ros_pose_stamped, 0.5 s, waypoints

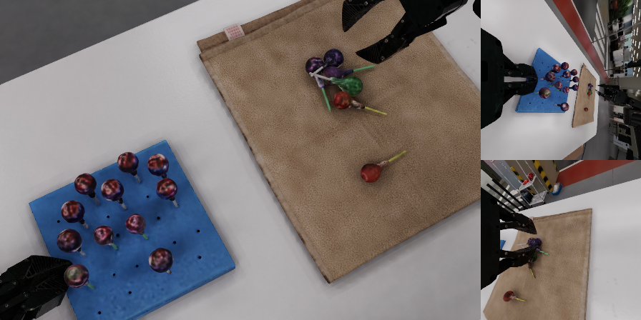R 597 -326 60, 30 39 -87, -94 -5 -34, 33. L 491 147 27, 29 -73 -62, -94 -34 -3, 0. Camera 236 38 745, 36 -19 -91, -46 -89 0
right_pose: {position: {x: 0.5973, y: -0.3262, z: 0.0600}, orientation: {x: -0.724, y: 0.642, z: 0.017, w: 0.252}}
right_gripper: {position: 0.0331}
left_pose: {position: {x: 0.4912, y: 0.1470, z: 0.0270}, orientation: {x: 0.733, y: -0.522, z: 0.366, w: 0.237}}
left_gripper: {position: 0.0000}

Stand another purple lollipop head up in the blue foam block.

right_pose: {position: {x: 0.6015, y: -0.3180, z: 0.0446}, orientation: {x: -0.727, y: 0.642, z: 0.023, w: 0.243}}
left_pose: {position: {x: 0.4837, y: 0.1533, z: 0.0113}, orientation: {x: 0.744, y: -0.519, z: 0.350, w: 0.235}}
